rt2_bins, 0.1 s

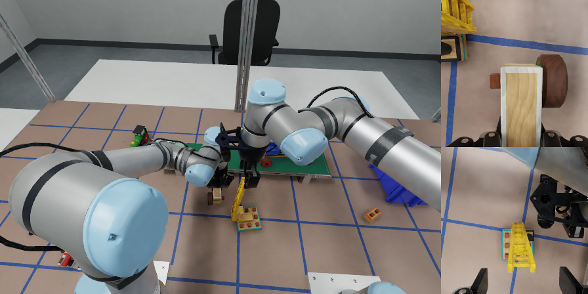R 302 0 312, -1 6 -100, 99 17 0, 72. L 403 94 78, 0 0 -100, -11 99 0, 32. Camera -110 57 897, 67 3 -74, 6 -100 1

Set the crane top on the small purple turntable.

0 128 128 128 128 128 128 45 128 128 128 128 128 128 255
